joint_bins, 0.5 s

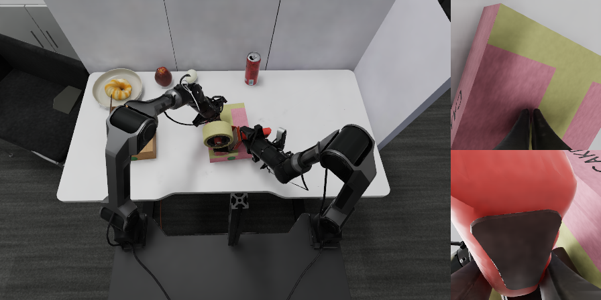R joints 49 101 -22 15 -58 95, 291 -59 128, 78 54 -32, -37 -2 -93, 31. L joints -30 119 -82 -23 39 -43, 387 36 73, 16 -39 -91, 49 -77 41, 0. Camera -187 14 934, 46 -1 -89, 0 -100 1

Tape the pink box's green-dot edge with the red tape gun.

58 116 150 51 120 145 0 128 128 127 128 130 128 0
